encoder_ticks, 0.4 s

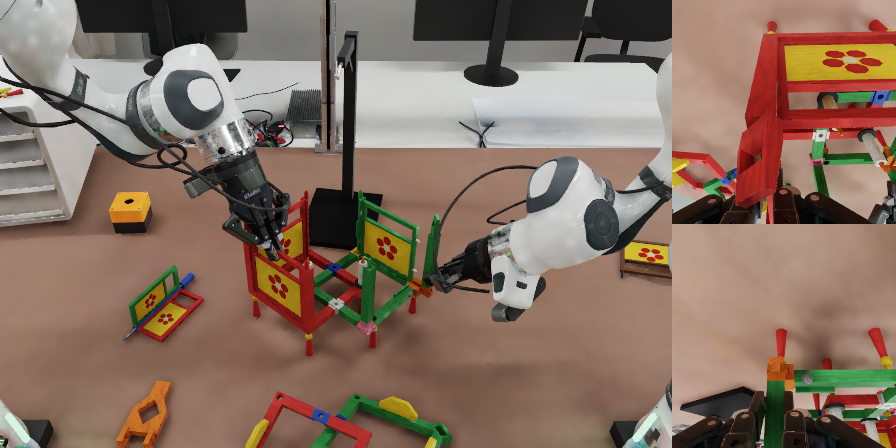R joints 129 -37 -98 -159 -152 148 -63, 306 -188 110, 49 51 -71, -73 68 -1, 16. L joints 6 2 -54 -136 -40 133 -65, 267 93 200, -34 -37 -87, 73 -68 0, 7. Camera -502 0 817, 81 -1 -59, 0 -100 1
3512,1624,931,242,317,3731,1330,16,2120,2072,1429,505,1592,3557,1308,7

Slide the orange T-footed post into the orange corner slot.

3534,1617,916,259,324,3738,1325,0,2120,2072,1429,506,1592,3557,1307,0
